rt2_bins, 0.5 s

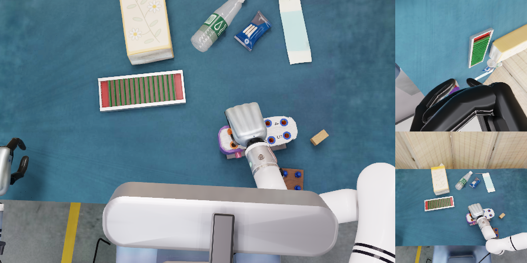R 405 -82 113, -12 45 -88, 96 28 0, 13, tips -20 104 108, -41 117 136, -43 79 92, -54 79 74, -68 84 61. L 320 420 187, 42 -61 -67, 88 9 47, 15, tips 28 98 113, 53 114 133, 49 78 87, 63 78 74, 72 83 55. Camera 209 1 1117, 19 1 -98, 3 -100 0

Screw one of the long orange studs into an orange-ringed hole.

0 128 127 127 127 129 113 183 127 127 131 128 131 129 128 128 128 128 128 128 128 128 128 128 128 128 128 128 128 209 128 128 128 128 128 128 128 128 128 128 128 128 128 128 128
